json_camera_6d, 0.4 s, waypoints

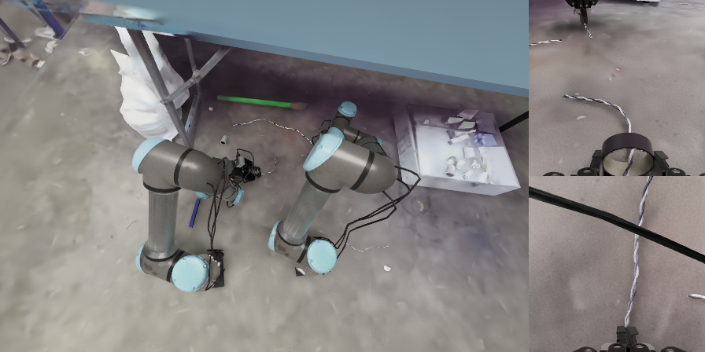R 346 -167 1212, -5 40 91, -54 -78 31, 2. L -36 -19 1145, 78 12 62, 16 91 -39, 44. Camera 1068, 5 -40 -92
{"right": {"position": [0.346, -0.167, 1.212], "rotation": [-0.843, 0.473, -0.257, -0.535, -0.785, 0.312], "gripper": 0.002}, "left": {"position": [-0.036, -0.019, 1.145], "rotation": [0.606, -0.403, -0.686, 0.165, 0.907, -0.387], "gripper": 0.044}}

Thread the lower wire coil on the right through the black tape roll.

{"right": {"position": [0.347, -0.171, 1.203], "rotation": [-0.843, 0.474, -0.254, -0.535, -0.785, 0.310], "gripper": 0.000}, "left": {"position": [-0.036, -0.019, 1.145], "rotation": [0.605, -0.404, -0.686, 0.165, 0.907, -0.388], "gripper": 0.005}}
